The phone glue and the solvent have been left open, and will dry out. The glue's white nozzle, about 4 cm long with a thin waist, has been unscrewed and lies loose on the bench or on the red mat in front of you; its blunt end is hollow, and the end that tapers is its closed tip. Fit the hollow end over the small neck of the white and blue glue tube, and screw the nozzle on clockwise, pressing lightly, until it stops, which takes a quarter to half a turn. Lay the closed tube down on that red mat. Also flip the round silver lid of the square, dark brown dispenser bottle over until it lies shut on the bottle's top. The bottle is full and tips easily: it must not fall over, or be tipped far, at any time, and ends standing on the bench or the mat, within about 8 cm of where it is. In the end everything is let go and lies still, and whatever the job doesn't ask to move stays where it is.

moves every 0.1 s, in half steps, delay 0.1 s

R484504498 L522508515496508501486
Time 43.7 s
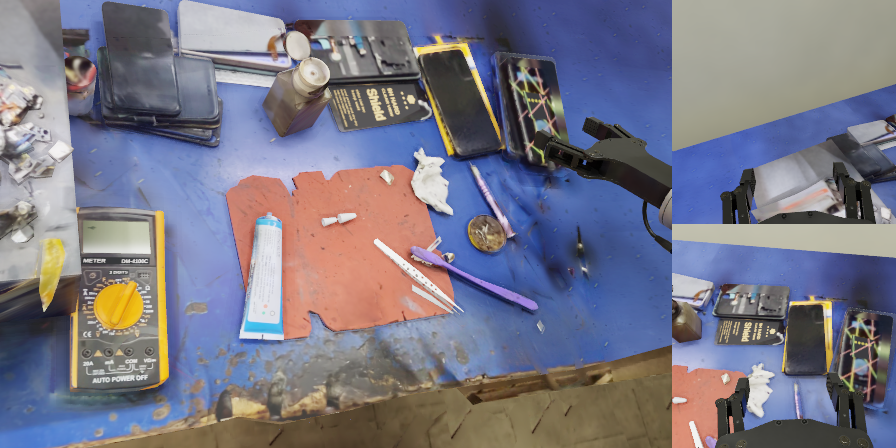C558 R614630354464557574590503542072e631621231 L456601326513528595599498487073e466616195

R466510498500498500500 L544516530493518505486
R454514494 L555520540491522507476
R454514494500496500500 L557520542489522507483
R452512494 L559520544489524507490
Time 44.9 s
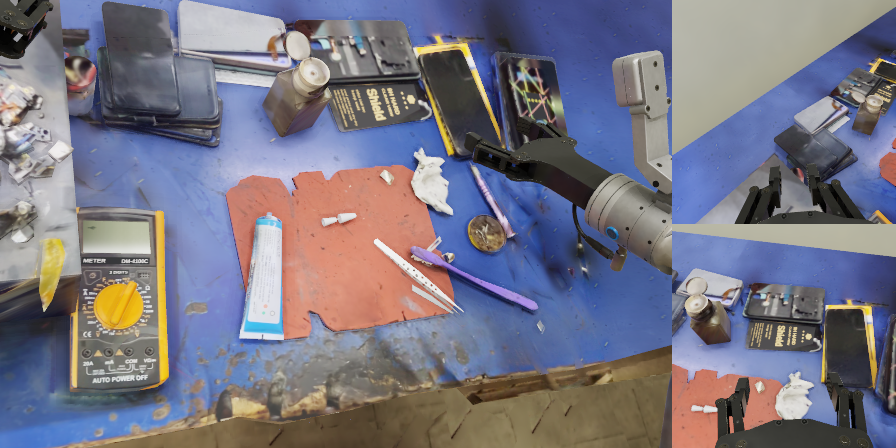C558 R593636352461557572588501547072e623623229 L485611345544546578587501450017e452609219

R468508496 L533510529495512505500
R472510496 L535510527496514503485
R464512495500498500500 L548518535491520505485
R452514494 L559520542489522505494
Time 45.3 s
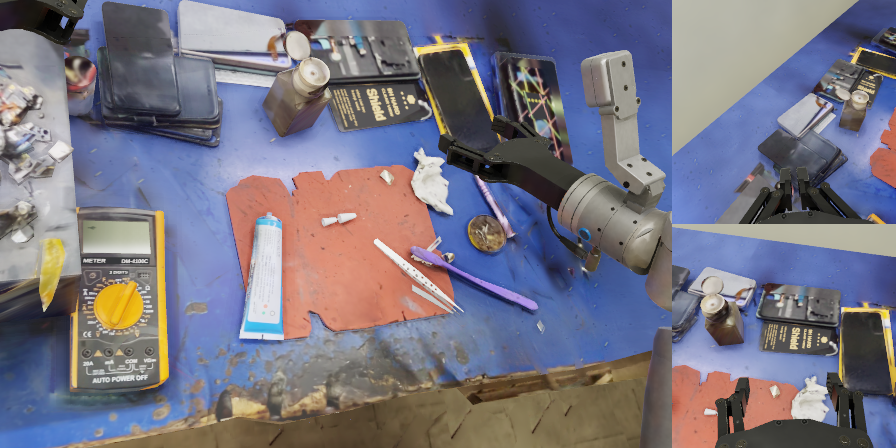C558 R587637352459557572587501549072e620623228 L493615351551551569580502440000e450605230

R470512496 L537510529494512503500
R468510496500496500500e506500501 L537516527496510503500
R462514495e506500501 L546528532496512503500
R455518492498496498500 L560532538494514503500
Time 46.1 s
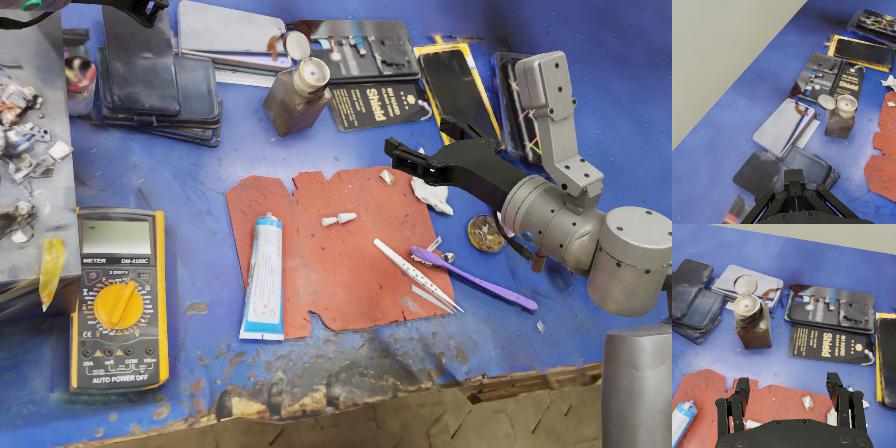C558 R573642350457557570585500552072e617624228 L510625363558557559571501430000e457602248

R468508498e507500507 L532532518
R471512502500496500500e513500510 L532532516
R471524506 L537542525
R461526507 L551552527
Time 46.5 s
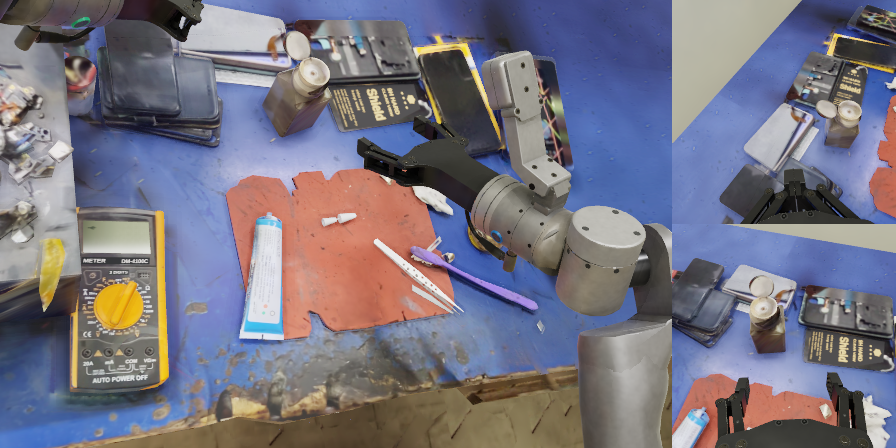C558 R567645351456557570585500553072e617624229 L517633368558557559571501430000e463604251

R473516505 L532534516
R481518510e512500516 L530530516
R484522516e515500520 L531534522
R484526514500496498500 L538538519
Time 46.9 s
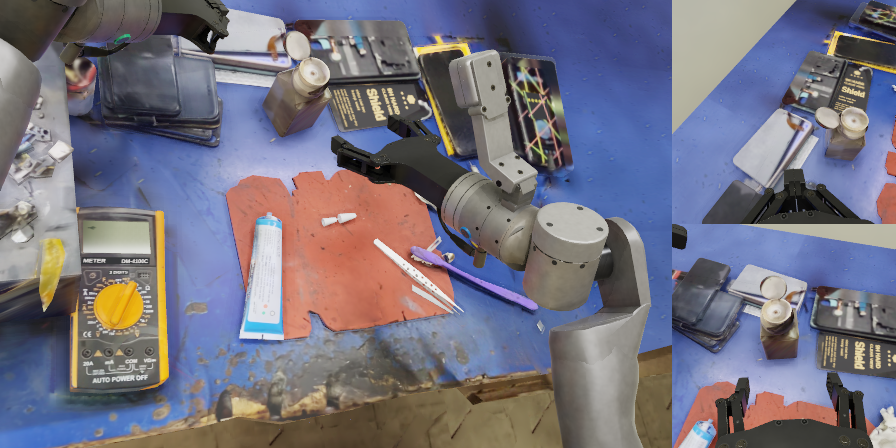C558 R562649353456557569585500553072e616624231 L524640372558557559571500430000e469605255

R485520510 L528530516
R491516509 L522524513
R493512507 L519518511
R493510507 L515516508
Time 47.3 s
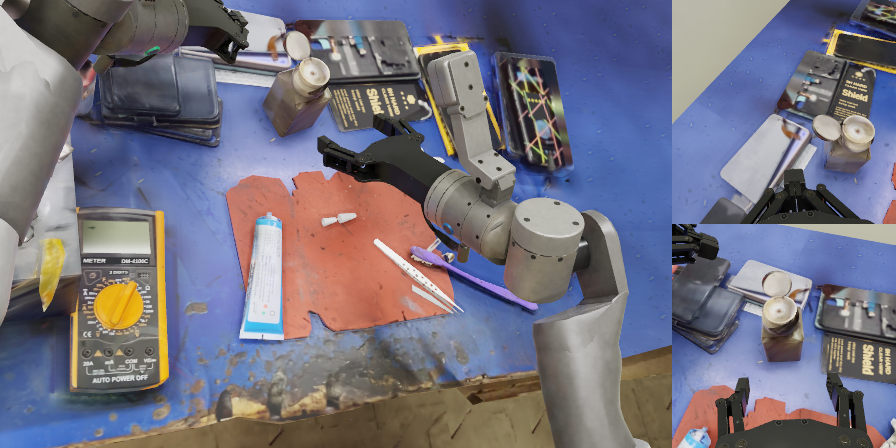C558 R560653354455557569584500554072e616624234 L529645375558557558571500430000e474606258

R493508507e515498512 L513512508
R493506505e518498515 L509510507
R497508506 L509508507
R496508503 L509510505
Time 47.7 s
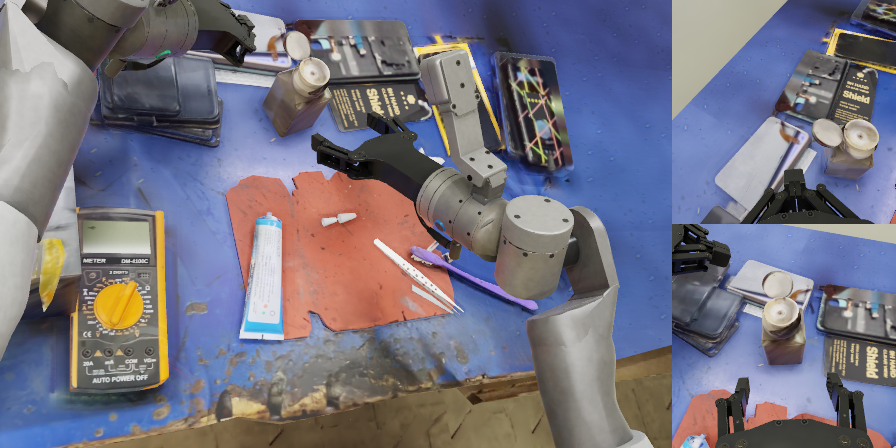C558 R559654355455557569584500554072e618624235 L531647376558557558571500430000e476605259

R497506504 L509510505
R497504504 L507508505
R497502504e511498508 L506504503
Re511498508
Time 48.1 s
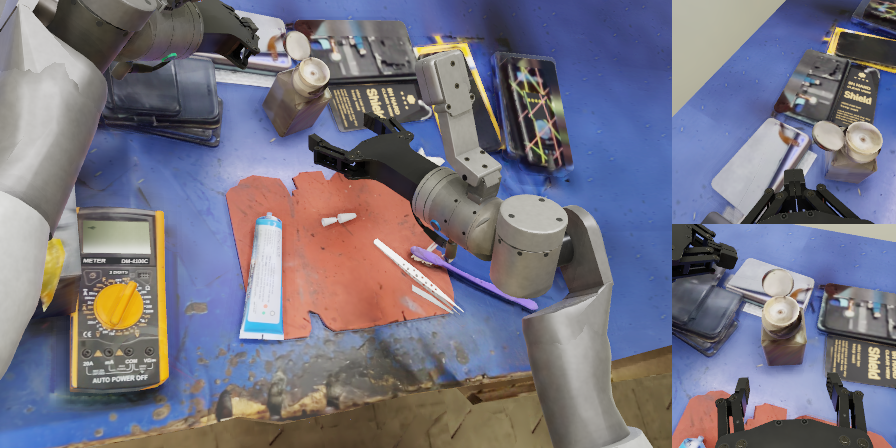C558 R558655356455557569584501554072e618624236 L532649377558557558571500430000e478605260

hold
hold
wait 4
R492510511 L504504503
R487518520 L509508507
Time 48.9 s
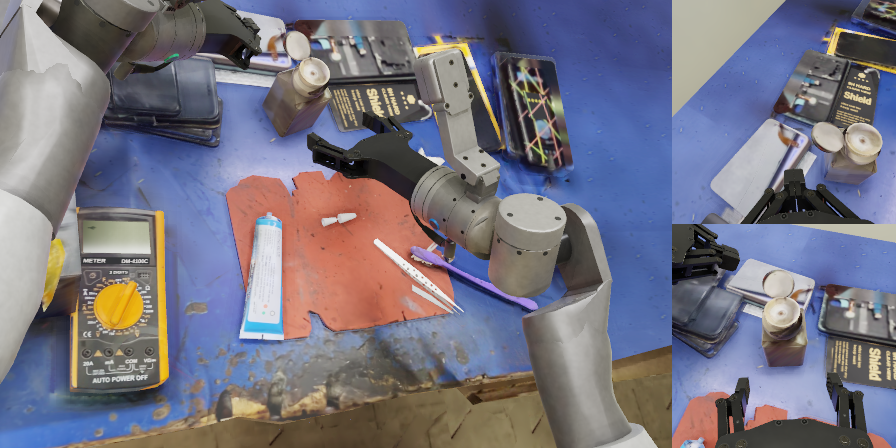C558 R558656356455557569584500554072e619624237 L533649377558557558571500430000e478605260

R477528533 L513510508
R470532540 L513510508
R468534544 L511510508
R468534544e485492552 L511510510
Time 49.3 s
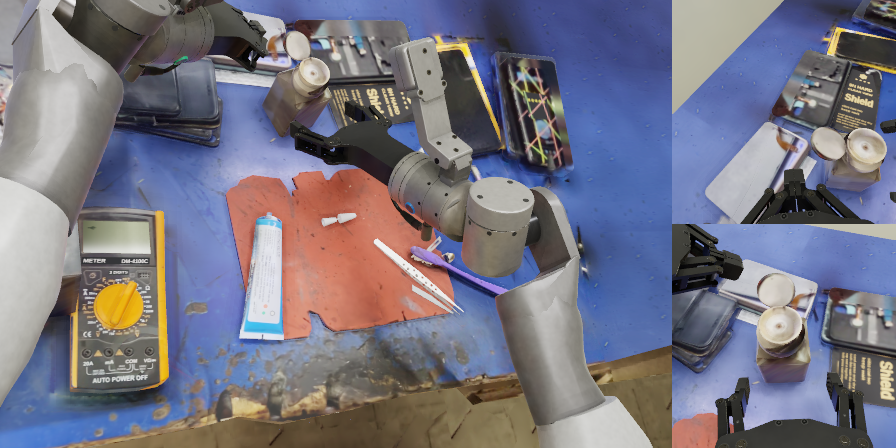C558 R554662363455557569584500554072e615623243 L535651378558557558571500430000e481605262

R473528535e494490546 L511510510
R482522526 L513510508
R492512513500500498468 L513510508
R496502503500500500468 L513510508
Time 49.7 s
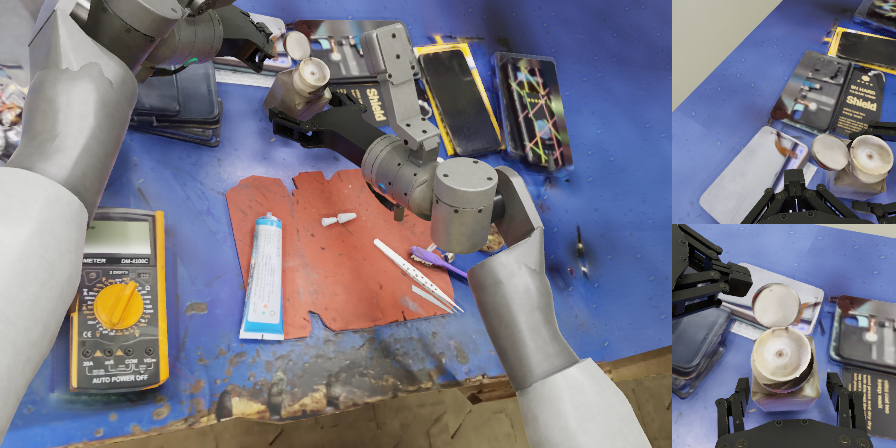C558 R550667370455557569584500554067e613622251 L537653380558557559571500430000e483604264

R494498499500500500478 L511510510
R496500499500500500491 L511512508e508486515
R496498499500500500491e515496508 L514504498e499494506
R496498499500500502491e519496511 L516498486
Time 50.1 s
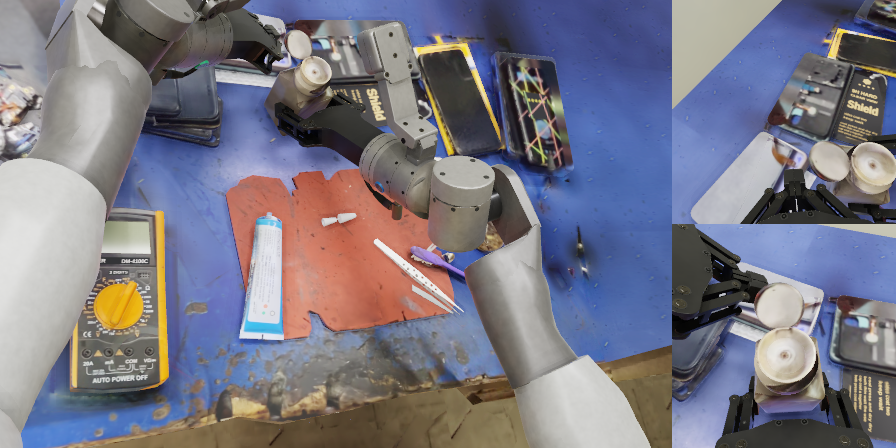C558 R549667370456557569584500554050e613622251 L541655381558557559571500430000e485603265

L514484486
L512478487
L509474491
L511474489
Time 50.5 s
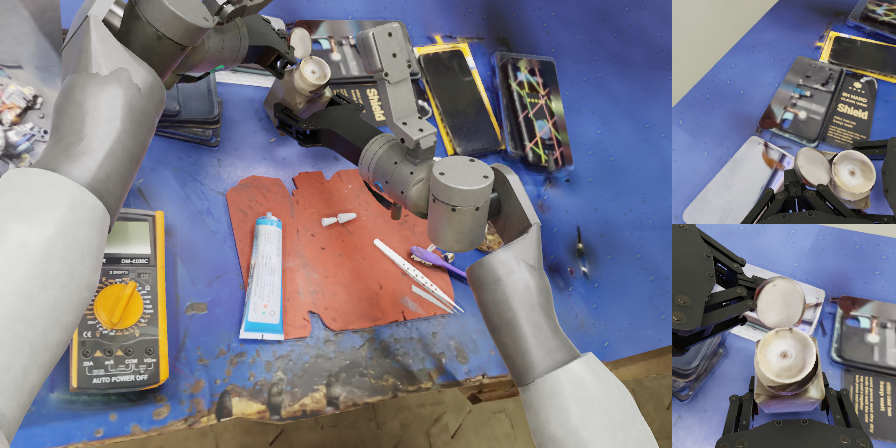C558 R549667370455557569584500554050e615621252 L543652379558557558571501429000e484604264

L511474489
L511474489
Re515496508 L511476489
Re515496508 L514478488
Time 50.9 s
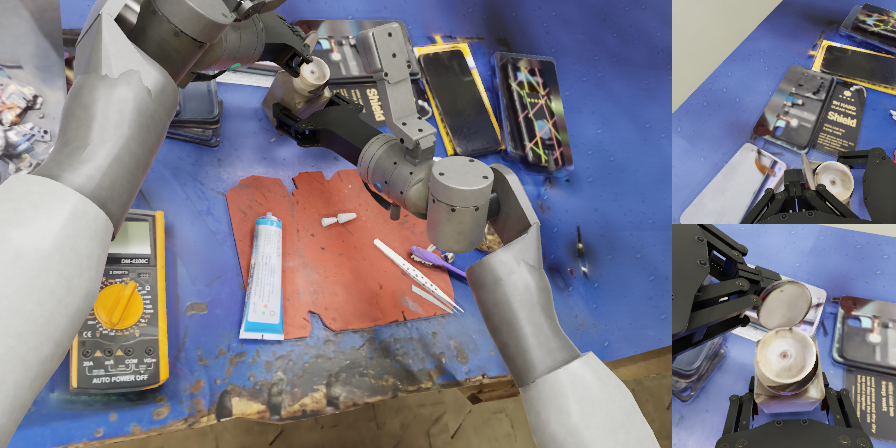C558 R549667370455557569584501554050e615621253 L546647377558557558571501429000e483605262

L518484484
L520488483e492502497
L513494490e492498499
L510502489
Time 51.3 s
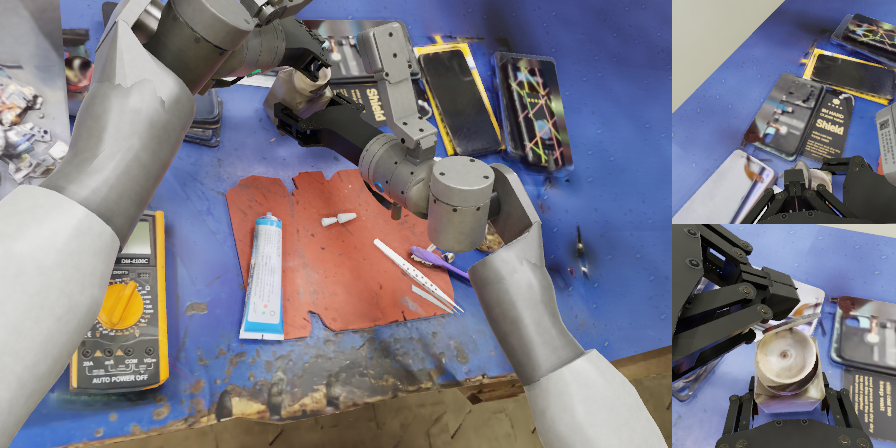C558 R549667370455557569584500554050e617621253 L550644374558557558571500429000e483606261

L510504489
L512506487
L507504493
Re511496508 L509504493
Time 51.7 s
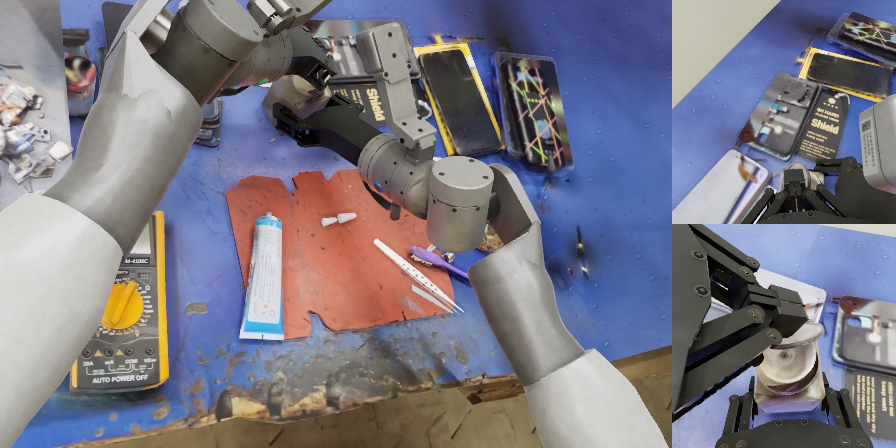C558 R549667370455557569584500554050e617621253 L551645373558557559571500430000e483607260

Re511496508 L509506491
L511508489
L511510489
L509508491
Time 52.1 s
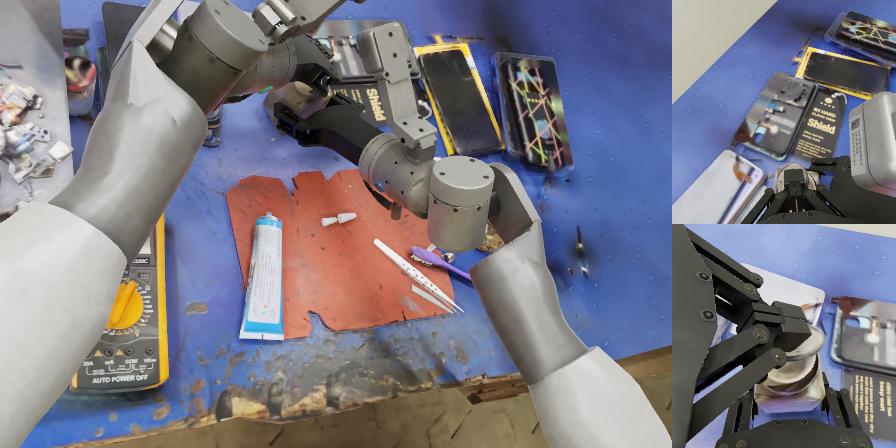C558 R549667370455557569584500554050e618620254 L553646371558557559571501430000e483607260

L507504495e494496503
Le493494505
hold
L496500501
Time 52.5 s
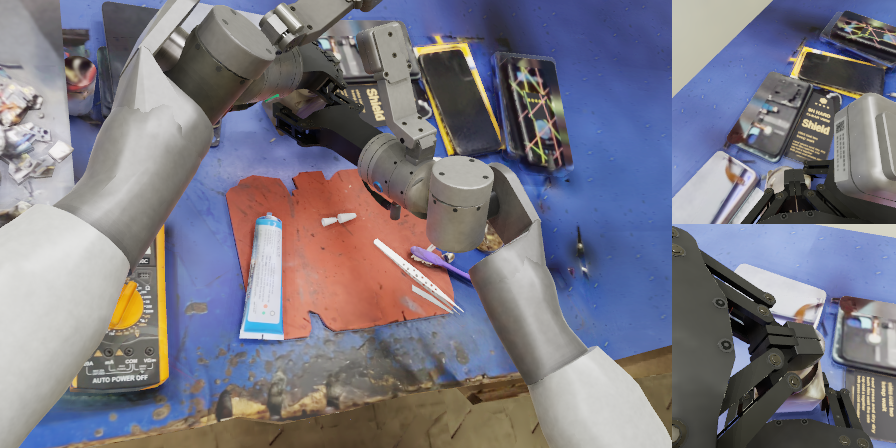C558 R549667370455557569584500554050e618620254 L555646371558557558571500429000e483607260

L496500499
hold
hold
hold
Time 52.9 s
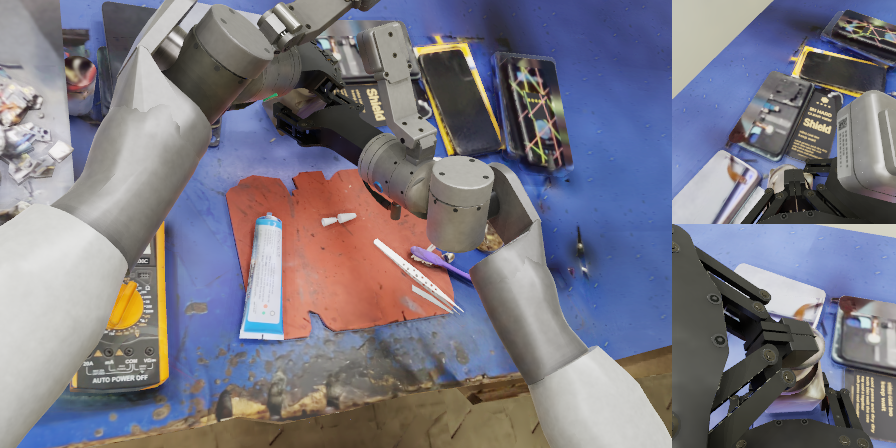C558 R549667370455557569584500554050e618620254 L554646371558557559571500429000e482607260

hold
L500506500
L500512500
L500512500
L500514498
L502516498
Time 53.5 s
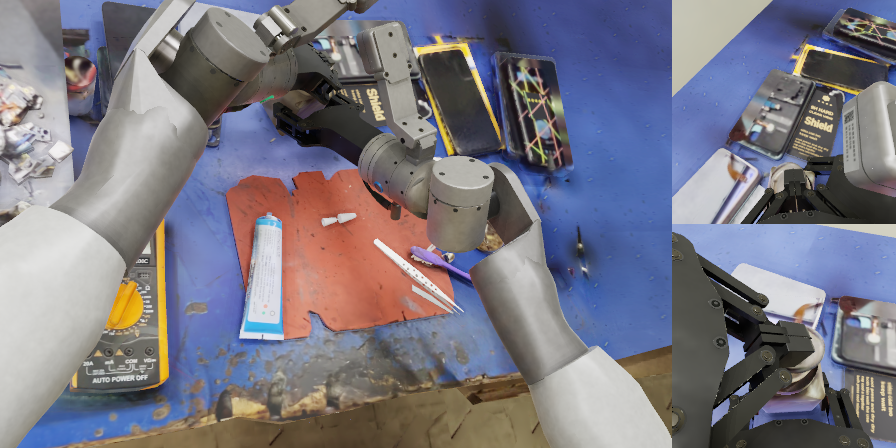C558 R549667370455557569584500554050e618620254 L553648371558557559571500430000e483607260

L504514499
L504514499
L500500500
L500500500500500500500
